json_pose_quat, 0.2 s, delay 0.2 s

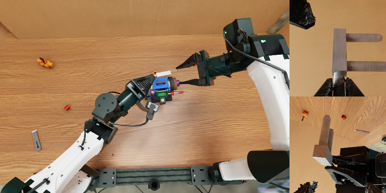R 317 -89 317, 7 82 -57, -94 -14 -31, 41. L 322 9 290, 68 -74 3, 20 14 -97, 10. Camera 62 39 785, 37 -2 -93, -3 -100 1
{"right": {"position": [0.317, -0.089, 0.317], "rotation": [0.397, -0.715, 0.522, 0.242], "gripper": 0.041}, "left": {"position": [0.322, 0.009, 0.290], "rotation": [0.339, -0.173, 0.674, -0.633], "gripper": 0.010}}

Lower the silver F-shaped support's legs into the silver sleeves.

{"right": {"gripper": 0.042}, "left": {"position": [0.307, -0.001, 0.289], "rotation": [0.358, -0.109, 0.679, -0.631], "gripper": 0.000}}
